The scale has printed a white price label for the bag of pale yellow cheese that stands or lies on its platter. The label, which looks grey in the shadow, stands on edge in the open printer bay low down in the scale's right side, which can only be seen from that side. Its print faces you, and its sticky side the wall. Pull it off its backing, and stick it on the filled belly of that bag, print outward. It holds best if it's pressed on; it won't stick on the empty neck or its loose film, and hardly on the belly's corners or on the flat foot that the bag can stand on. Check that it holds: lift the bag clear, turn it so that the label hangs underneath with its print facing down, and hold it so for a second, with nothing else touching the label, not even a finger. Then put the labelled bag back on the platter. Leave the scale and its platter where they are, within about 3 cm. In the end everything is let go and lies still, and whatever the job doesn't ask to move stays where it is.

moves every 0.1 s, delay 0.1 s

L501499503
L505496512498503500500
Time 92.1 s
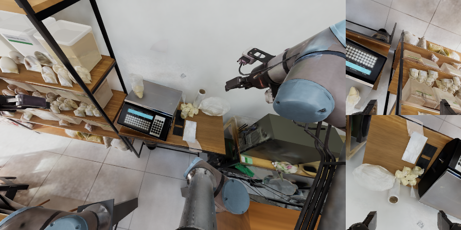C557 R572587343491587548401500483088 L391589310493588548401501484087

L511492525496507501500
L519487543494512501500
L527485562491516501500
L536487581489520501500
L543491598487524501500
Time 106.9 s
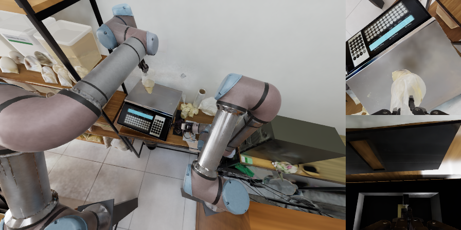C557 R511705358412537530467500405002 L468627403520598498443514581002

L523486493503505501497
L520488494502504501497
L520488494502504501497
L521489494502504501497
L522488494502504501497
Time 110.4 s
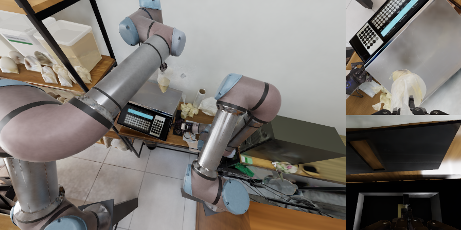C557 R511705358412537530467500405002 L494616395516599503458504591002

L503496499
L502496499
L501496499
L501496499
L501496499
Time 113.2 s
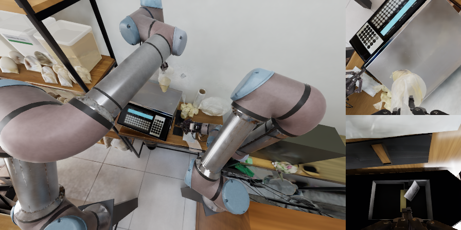C557 R525693354415539534463500407000 L495615395516599504459503591002

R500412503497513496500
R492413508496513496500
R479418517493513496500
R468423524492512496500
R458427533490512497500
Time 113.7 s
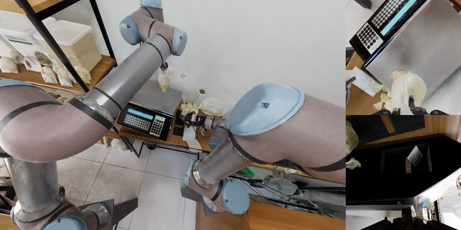C557 R525670355421544543452499412000 L495615395516599504459503591002

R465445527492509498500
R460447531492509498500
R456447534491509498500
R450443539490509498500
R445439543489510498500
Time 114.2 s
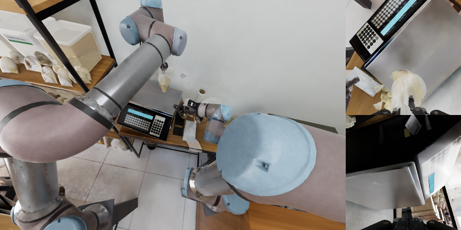C557 R513650365427551546442491419000 L495615395516599504459503591002

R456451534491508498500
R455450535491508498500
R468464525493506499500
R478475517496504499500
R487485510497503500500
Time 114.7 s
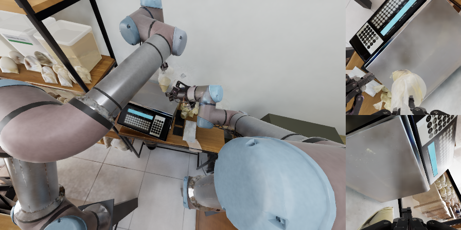C557 R500636375432557546436484425000 L495615395516599504459503591002

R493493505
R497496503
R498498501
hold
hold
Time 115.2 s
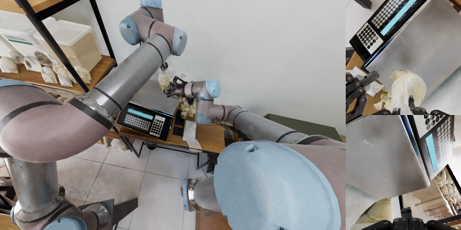C557 R497633377433558546434483427000 L495615395516599504459503591002

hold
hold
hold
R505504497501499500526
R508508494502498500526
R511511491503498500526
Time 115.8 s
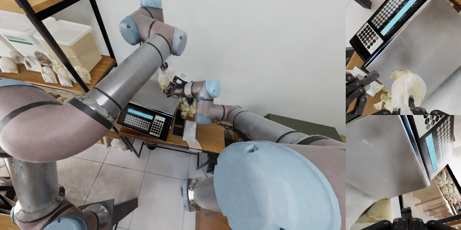C557 R497633377433558546434483427000 L495615395516599504459503591002

R513513489503497500526
R514514488504497500516
R515514488504497500500
R515515488504497500500
R512511490503498500500
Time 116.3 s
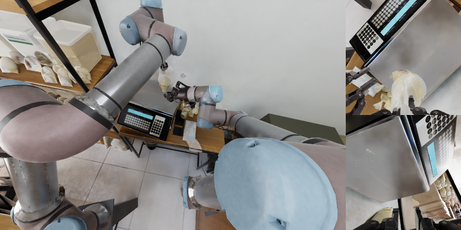C557 R501637374432557546436485424026 L495615395516599504459503591002

R512511490503498500500
R512512490503498500500
R513513489503498500500
R514514488503498501500
R515514488503497501500
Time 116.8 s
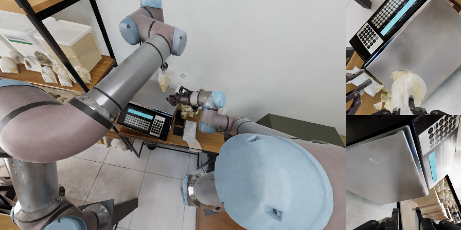C557 R505641371431555546438488422026 L495615395516599504459503591002

R515514488503497501500
R515514487503497500500
R512512490503498500500
R512512490503498500500
R512512490503498500500
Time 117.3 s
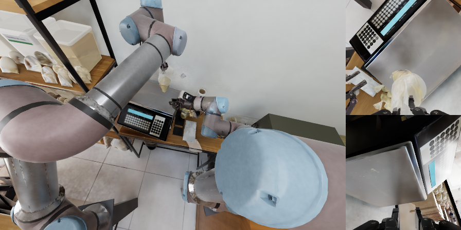C557 R509645367429554546440490420026 L495615395516599504459503591002

R513513489503498500500
R514514488503497500500
R514515487503497500500
R515515487503497501500
R515515487503497501500
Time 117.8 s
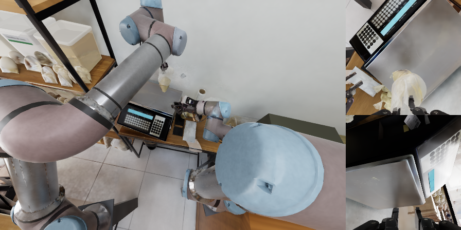C557 R513649364428552546443492419026 L495615395516599504459503591002

R512511490503498501500
R511512490503498500500
R511512490503498500500
R512514489503498500500
R513515489503497500500
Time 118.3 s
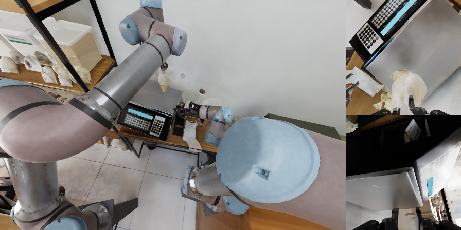C557 R516653361427551545445495417026 L495615395516599504459503591002

R514516488503497500500
R514516488503497500500
R514516488503497500500
R512517489503497500500
R511518490502497500500
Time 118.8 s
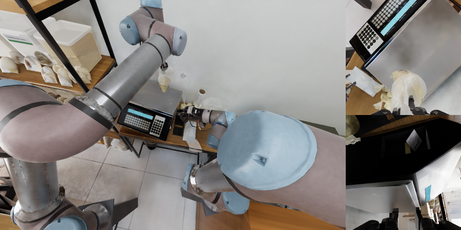C557 R520658358426549545447497415026 L495615395516599504459503591002

R510520490502497500500
R509521490502497500500
R509522490502497500500
R509522491502496500500
R507519492501497500500
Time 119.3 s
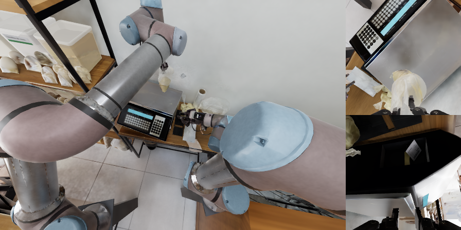C557 R523664354424549543450499413026 L495615395516599504459503591002

R506520493501497500500
R504520494500497500500
R503522494500497500500
R502523495500496499500
R502524495500496499500
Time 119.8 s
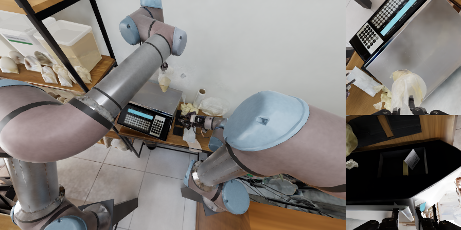C557 R525670352423548541453500412026 L495615395516599504459503591002

R502525495500496499500
R502524496500496499500
R502524496500496499500
R501524497500496499500
R501524497500497499500
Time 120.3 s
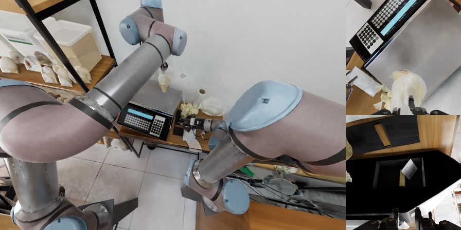C557 R525677351421549538457500410026 L495615395516599504459503591002

R501524497500497499500
R500524497500497498500
R500524497500496498500
R500523498500496498500
R500520498500497499500
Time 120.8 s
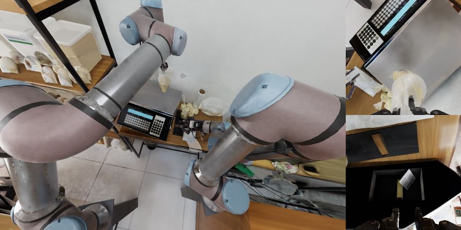C557 R525684350421550535460501409026 L495615395516599504459503591002

R500518498499497499500
R500517498
R499516498499497499500
R499515498
R499514499
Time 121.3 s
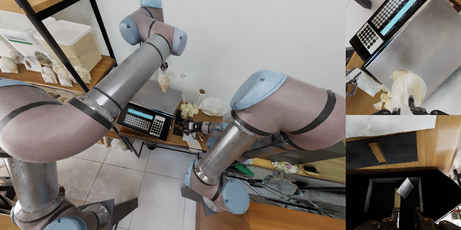C557 R525690349420551532463500407026 L495615395516599504459503591002

R500513499
R500512499500498499500
R500511499
R500510499
R500509499
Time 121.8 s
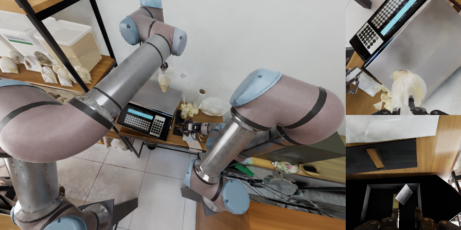C557 R525694349420552530465500407026 L495615395516599504459503591002

R500508499500498500500
R500507499
R500506500
R499506499
R499505500
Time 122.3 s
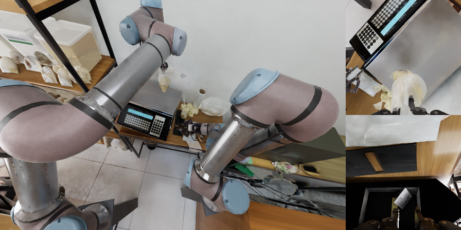C557 R525696348420552529466500406026 L495615395516599504459503591002

R499505499
R500504500500499499500
R500504500
R500504500
R500504500
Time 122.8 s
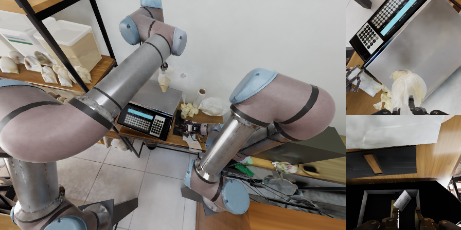C557 R525697348420552529467500406026 L495615395516599504459503591002

R500505499
R500505499
R500505499
R500504500
R500503500
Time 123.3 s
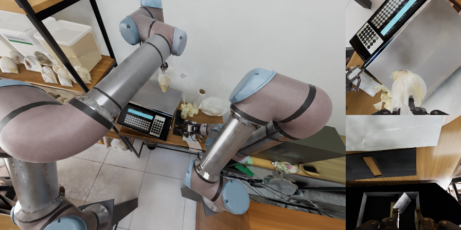C557 R525699348420553528467500406026 L495615395516599504459503591002

R500502500
hold
hold
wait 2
R496502504496498503494
R492503508492497507494
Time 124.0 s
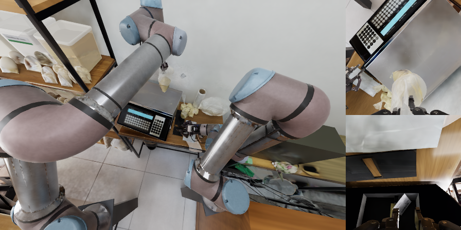C557 R525699348420553528467500406026 L495615395516599504459503591002

R490504510489496509494
R488504511487496511490
R488504512487496511500
R488504511487496510500
R489504511488496510500
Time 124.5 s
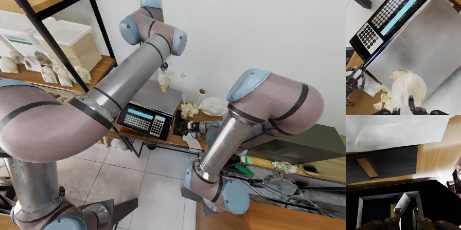C557 R522701351414548520471488405019 L495615395516599504459503591002

R490503510489497509500
R490503509490497508500
R491503508491497507500
R492502507492498507500
R493502507493498506500
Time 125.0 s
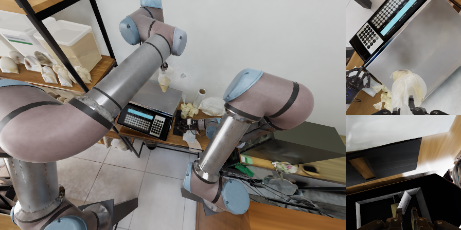C557 R519702354410542512476475406016 L495615395516599504459503591002

R493502506493498506500
R494501505494498505500
R495501505495499505500
R495501504495499504500
R496501504496499504500
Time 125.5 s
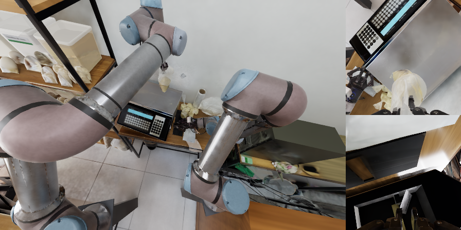C557 R517703356407537507480467408016 L495615395516599504459503591002

R496501504496499503500
R496501504496499503500
R497501503497499503500
R497501503497499503500
R497501503497499503500
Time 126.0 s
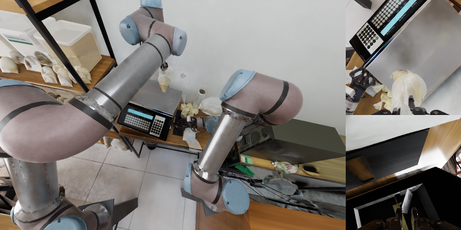C557 R516703357406534505482463409016 L495615395516599504459503591002

R497500503497499503500
R497500503497499503500
R497500503497499503500
R497500503497499503500
R497501503497499502500
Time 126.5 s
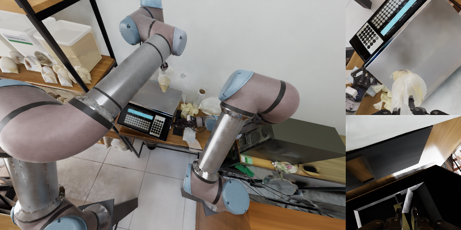C557 R516703358405531503484460410016 L495615395516599504459503591002

R497501503497499502500
R497501502497500502500
R498500501
hold
hold
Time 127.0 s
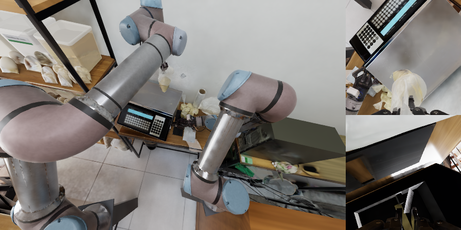C557 R515704359405530501485457411016 L495615395516599504459503591002

hold
hold
hold
R499500500500500500507
R498500500500500500507
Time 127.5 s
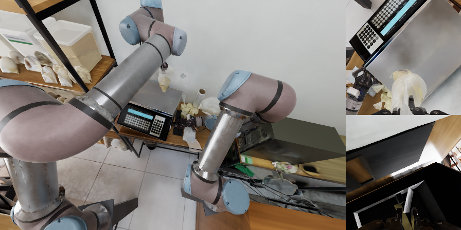C557 R515704359404529502485456411016 L495615395516599504459503591002

R497501500500500500507
R497501500500500500507
R496501500
R496501500
R496501500
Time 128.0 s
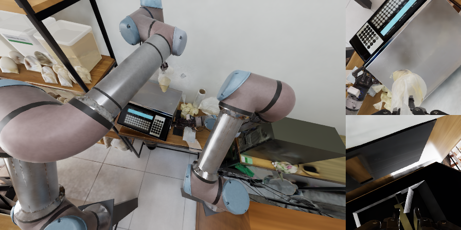C557 R514704359404529502485456411023 L495615395516599504459503591002

R496501500
R496501500
R496501500
R496501500
R496501499
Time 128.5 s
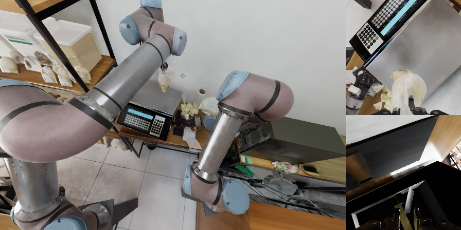C557 R513704359404529502485456411023 L495615395516599504459503591002

R496501499
R496501499
R496501500
R496501500
R496501500
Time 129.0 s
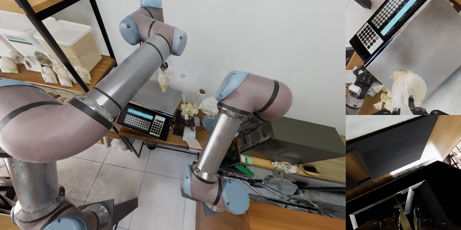C557 R512704359404529502485456411023 L495615395516599504459503591002

R496501500
R496501499
R496501499
R496501499
R496501499
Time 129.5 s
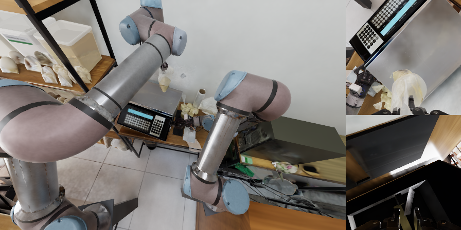C557 R510704359404529502485456411023 L495615395516599504459503591002

R496501500
R496501500
R496502500
R496502500
R496501500
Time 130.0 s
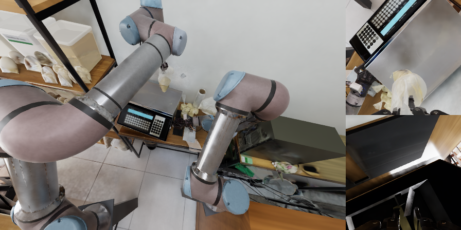C557 R509705359404529501485456411023 L495615395516599504459503591002

R497501499
hold
hold
R500500500
hold
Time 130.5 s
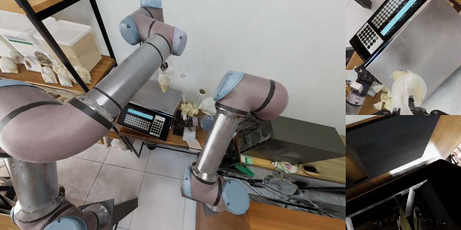C557 R509705359404529502485456411023 L495615395516599504459503591002

R501500500
R502499500
R503500499
R504500499
R504500500
R503500500
R502500500
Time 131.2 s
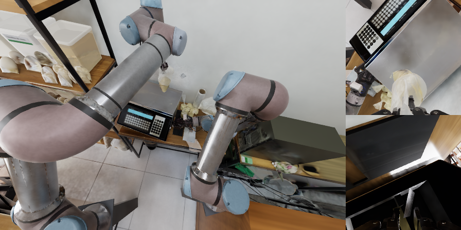C557 R509705359404529501486456411023 L495615395516599504459503591002

hold
hold
R501499501500500500477
R501499501500500500477
R501499501500500500477
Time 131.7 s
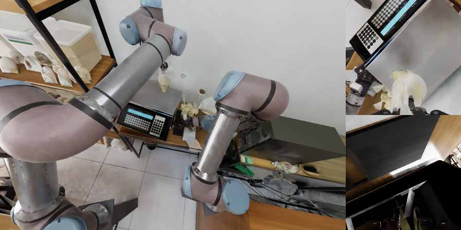C557 R509705359404529501485456411023 L495615395516599504459503591002

hold
R500500500500500500487
hold
hold
hold
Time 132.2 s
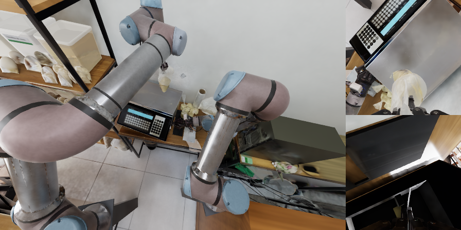C557 R510705359404529501485456411002 L495615395516599504459503591002

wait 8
R502498500
R504496500
R509493500
R513491500
R519488499
R523486499
R527481498
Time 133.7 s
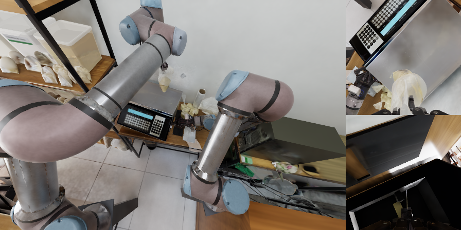C557 R512703359404529502485456411001 L495615395516599504459503591002

R529477497
R531471496
R532466495
R525473496
R518480497
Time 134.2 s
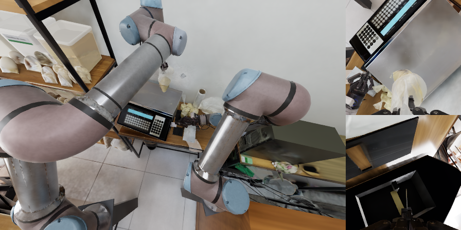C557 R521695358404529502485456411001 L495615395516599504459503591002

R510489498
R505494498
R502497499
hold
hold
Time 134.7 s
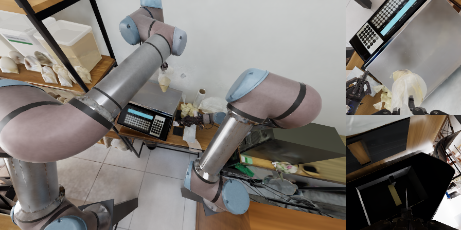C557 R524691358404529502485456411001 L495615395516599504459503591002

hold
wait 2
R501495500 L498500498499497499498
R502489501 L497501496498495497498
R504483501 L496502494497492495497
R504479501 L495501493496491493498
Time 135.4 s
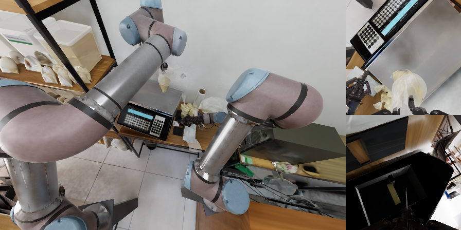C557 R525690357404529501485456411001 L494615395517598503458504590002

R505477501 L495502492496490493498
R504481501 L496501494497492494498
R504481501 L495501494497491494497
R504481501 L495501494496491494497
R504479501 L495502493496490493498
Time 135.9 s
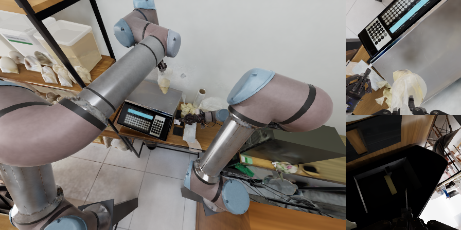C557 R526684358404529501485456411001 L493616393523597501450511586002

R504477501 L495502493496490493497
R505476501 L495502493496490493498
R504481501 L496501494497492494498
R504481501 L496501494497492494498
R504480501 L495501494496491494498
